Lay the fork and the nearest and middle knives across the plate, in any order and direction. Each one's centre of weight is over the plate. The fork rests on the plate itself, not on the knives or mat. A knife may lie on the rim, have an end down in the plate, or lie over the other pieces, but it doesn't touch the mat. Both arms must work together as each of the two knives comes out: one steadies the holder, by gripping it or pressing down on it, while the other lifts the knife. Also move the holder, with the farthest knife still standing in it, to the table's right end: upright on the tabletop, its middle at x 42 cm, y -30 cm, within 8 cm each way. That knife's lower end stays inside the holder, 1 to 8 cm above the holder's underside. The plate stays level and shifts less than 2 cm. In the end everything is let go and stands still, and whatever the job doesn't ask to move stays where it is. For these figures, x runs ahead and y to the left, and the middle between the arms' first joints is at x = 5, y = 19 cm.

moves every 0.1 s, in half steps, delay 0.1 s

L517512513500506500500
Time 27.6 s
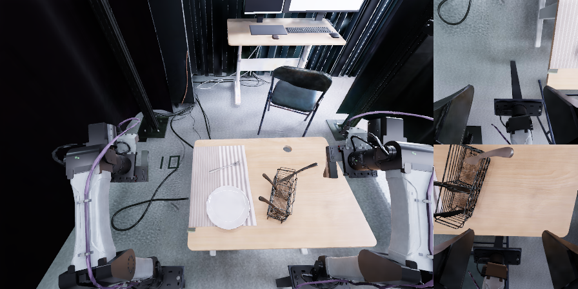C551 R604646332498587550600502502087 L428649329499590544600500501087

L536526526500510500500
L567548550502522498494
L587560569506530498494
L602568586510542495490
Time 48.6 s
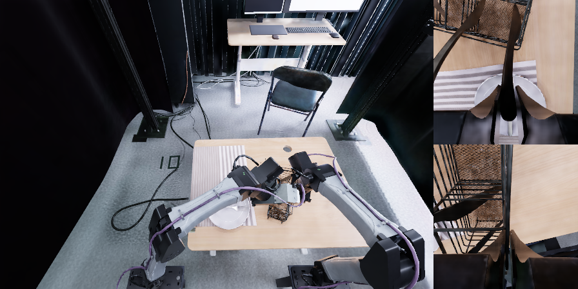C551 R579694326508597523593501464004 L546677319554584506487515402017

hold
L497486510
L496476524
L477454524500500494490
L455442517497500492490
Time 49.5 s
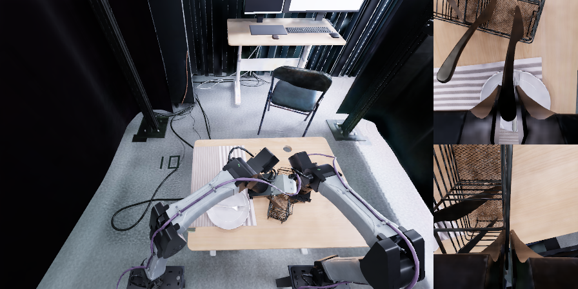C551 R579694326508597523593501464004 L542670325557582507491515402017

L431424488499506482490
L435440482497508480490
L437458480495510480490
L433464480495510478490
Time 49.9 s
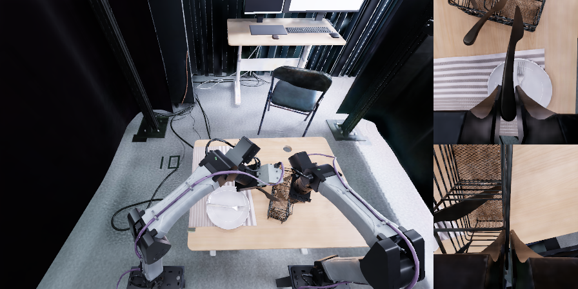C551 R579694326508597523593501464004 L532660326563577508493516401017

L439454490498508476490
L463454486503510478490
L473462486503512480490
L477472485501512482490
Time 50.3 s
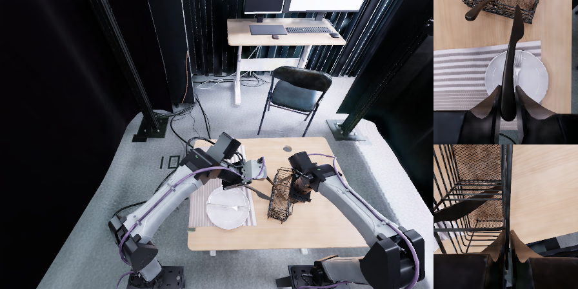C551 R579694326508597523593501464004 L523657326568573506495514401017

L475476488501510482490
L475472488503508482490
L479468485505508482490
L483466487507508480490
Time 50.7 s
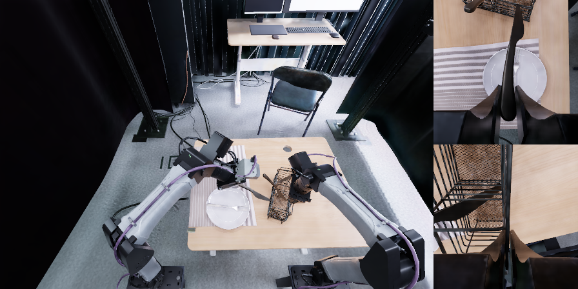C551 R579694326508597523593501464004 L519657326570571504495511401017

L483468489507508480490
L483470491505508482490
L491470493505508484490
L497472490507510484490
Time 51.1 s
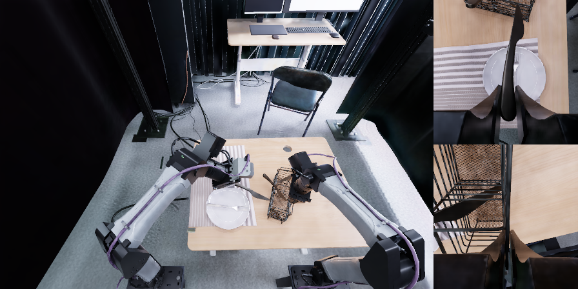C551 R579694326508597523593501464004 L516656327573569504495511401017

L499474486507510486490
L499476488507508488490
L499476488505506488490
L499476488505506488490
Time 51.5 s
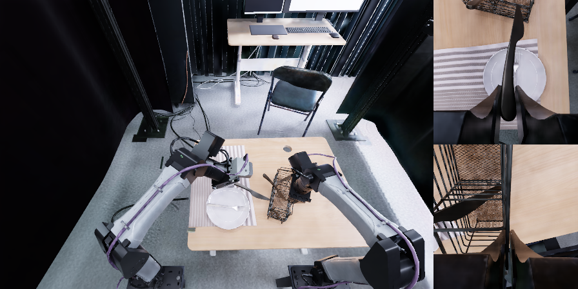C551 R579694326508597523593501464004 L516655326573568504494512401017

L499478490505506490490
L502484496505504492490
L502494500
hold
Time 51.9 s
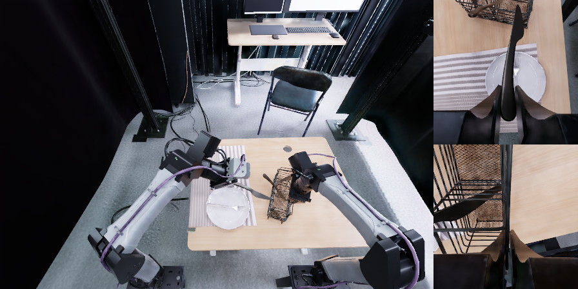C551 R579694326508597523593501464004 L516652325577564504493515401017

L500504502
L500504502
hold
L500504502
L500504502
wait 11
L474510504498498496490
L448520505495496490490
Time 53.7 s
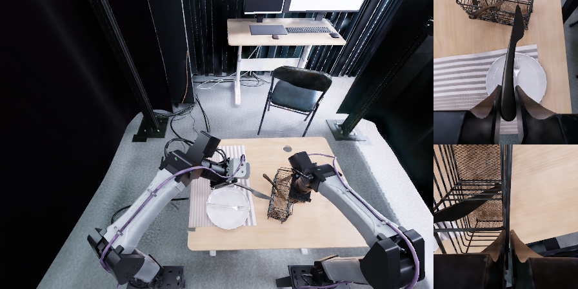C551 R579694326508597523593500464004 L516652325577563504492515401016

L428556499492494472490
L425568489495494454490
L444576478500496440490
L469570484505496429490
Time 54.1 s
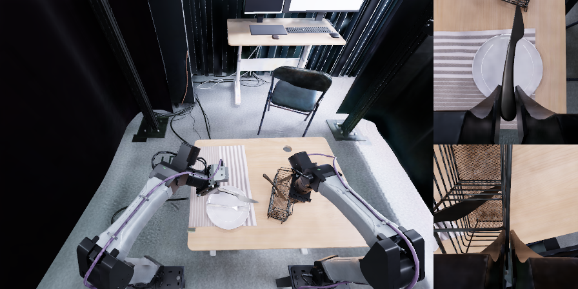C551 R579694326508597523593500464004 L501669325581559505504503400016

L491560493507498429490
L500548496510498433490
L504528502514500441490
L502520502517502447490
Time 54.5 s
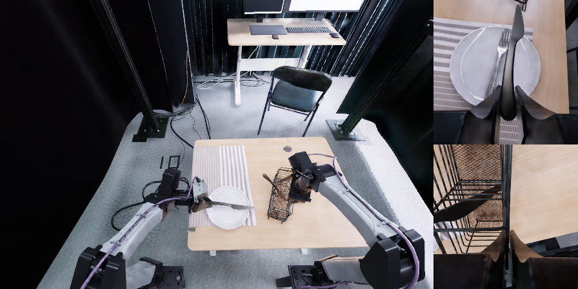C551 R579694326508597523593500464004 L495690321593536510513494401016

L500520502517504457490
L498532500514504467490
L498536498515506479490
L500536500517506485490
